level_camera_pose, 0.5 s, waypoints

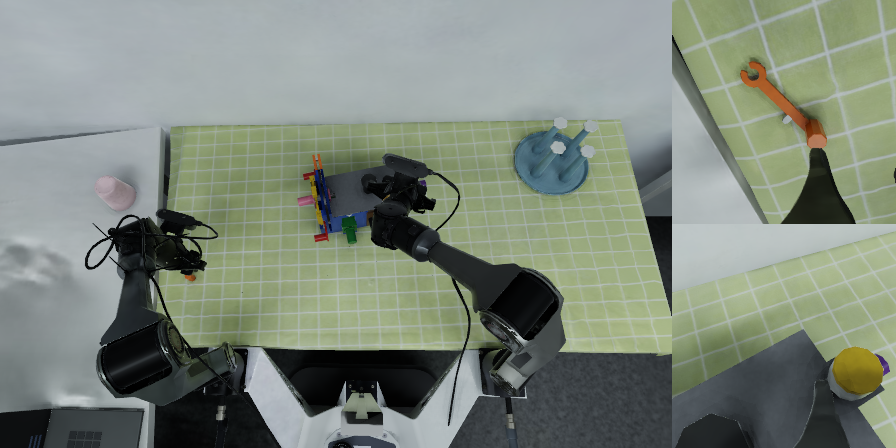R 107 848 390, 24 70 67, 94 1 -34, 41. L -393 902 228, 0 100 2, 96 1 -28, 42. Camera 999, -5 94 33, 100 6 0
R527712348524570567594501466041 L402726307500600502596501472042

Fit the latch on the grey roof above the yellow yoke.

L398730303500600499596499472042
